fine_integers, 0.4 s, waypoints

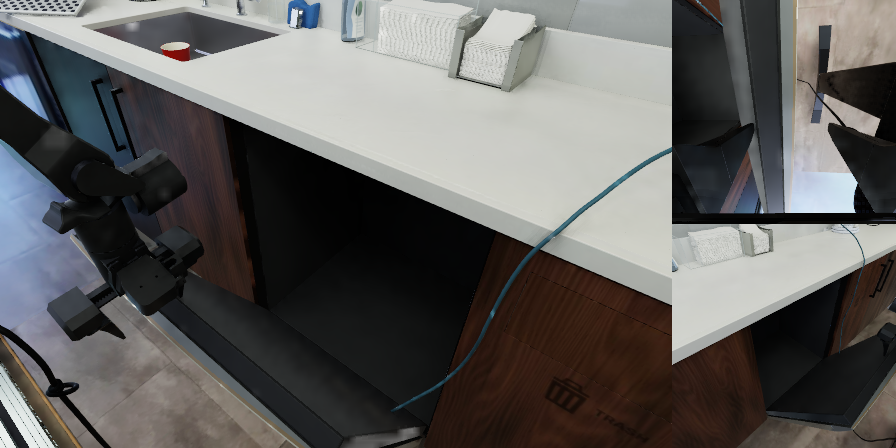R 244 25 -129, 6 0 -100, -100 0 -6, 86. Camera 122 -410 332, 60 49 -63, 64 -77 1
24397,2537,-12871,-21941,21952,-667,8600

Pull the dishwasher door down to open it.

24210,2504,-13026,-21955,22016,-591,8600
